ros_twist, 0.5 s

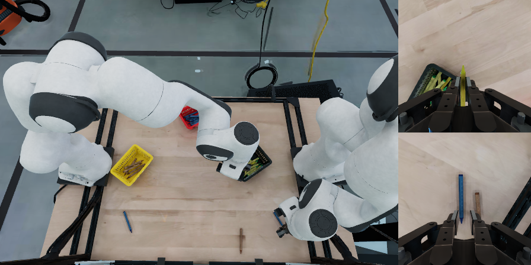R -245 -330 45, 4 -6 -100, 45 -89 7, 18. L -30 -120 124, 3 -1 -100, 41 91 1, 8. Camera -312 4 1016, 44 1 -90, 1 -100 -1

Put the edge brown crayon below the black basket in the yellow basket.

right_twist: {linear: {x: 0.001, y: -0.002, z: -0.022}, angular: {x: 0.00, y: 0.00, z: 0.00}}
right_gripper: {position: 0.018}
left_twist: {linear: {x: 0.054, y: -0.089, z: -0.055}, angular: {x: -0.01, y: 0.02, z: -0.28}}
left_gripper: {position: 0.000}
